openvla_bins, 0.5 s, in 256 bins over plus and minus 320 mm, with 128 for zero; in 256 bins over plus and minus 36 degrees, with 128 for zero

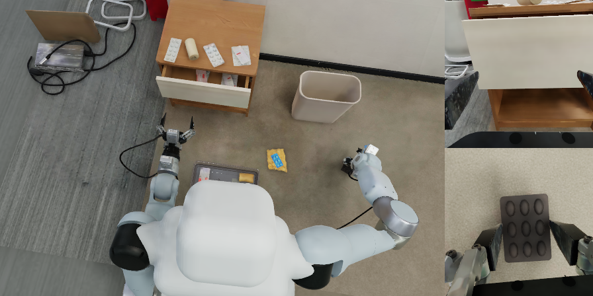R 613 85 1554, 16 7 99, 83 53 -17, 53. L -168 -131 1263, 12 -92 38, 99 13 0, 101. Camera 1549, 1 -30 -95

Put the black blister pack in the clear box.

109 122 107 128 118 101 95 128 128 128 128 128 128 255
